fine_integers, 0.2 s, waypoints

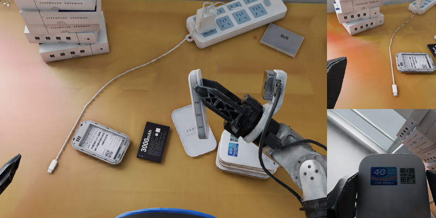R 340 -39 191, 51 82 26, 59 -11 -80, 64. L 233 278 166, 87 -39 -30, -39 -92 6, 82. Camera 42 8 739, 42 2 -91, 4 -100 0
34013,-3946,19129,-13731,-331,-9760,6387,23318,27770,16571,22937,-4100,16574,8220

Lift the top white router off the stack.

33838,-2997,19799,-13210,148,-9785,5064,23319,27767,16581,22934,-4105,16577,8220
